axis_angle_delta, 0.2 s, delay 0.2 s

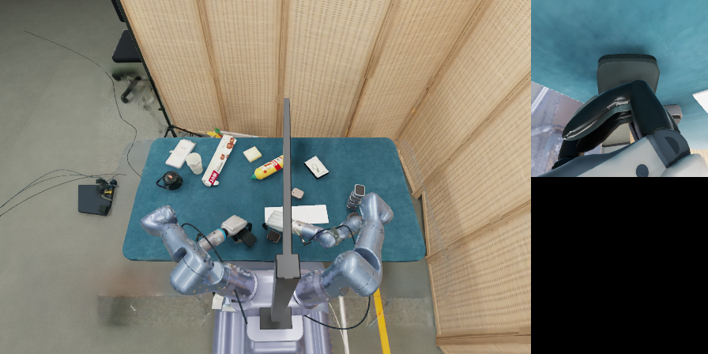R 274 0 65, -37 19 -91, 44 90 0, 70, tips -26 87 121, -39 145 132, -35 80 77, -48 80 63, -63 77 56. L 262 141 33, -35 -47 -81, 80 -59 0, 46, tips 13 97 109, 33 139 133, 34 76 83, 44 79 65, 61 78 58. Camera -173 17 1266, 52 3 -85, 4 -100 -1

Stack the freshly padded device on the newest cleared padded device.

right position: -0.1 0.2 -0.8; rotation: -0.64 -0.76 0.11 0.7; gripper: 7.6; thumb: 0.0 0.0 0.0; index: 0.0 0.0 0.0
left position: -0.2 0.1 -1.2; rotation: 0.33 0.77 -0.54 0.2; gripper: 2.9; thumb: 0.0 0.0 0.0; index: 0.0 0.0 0.0
